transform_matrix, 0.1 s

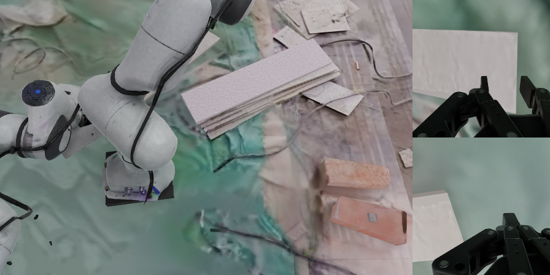R -216 462 30, -7 21 -97, -88 -48 -4, 1. L 253 851 42, -28 -21 -94, 73 59 -35, 42. Camera 126 -32 927, 6 43 -90, 99 -13 0
right matrix: 0.476 -0.876 -0.071 -0.216 -0.851 -0.480 0.213 0.462 -0.220 -0.041 -0.975 0.030; gripper: 0.001
left matrix: -0.623 0.729 -0.285 0.253 0.782 0.586 -0.210 0.851 0.014 -0.354 -0.935 0.042; gripper: 0.042

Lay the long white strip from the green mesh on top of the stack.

right matrix: 0.463 -0.878 -0.120 -0.227 -0.849 -0.479 0.224 0.473 -0.254 -0.002 -0.967 0.019; gripper: 0.000
left matrix: -0.616 0.740 -0.270 0.258 0.788 0.580 -0.207 0.855 0.003 -0.341 -0.940 0.025
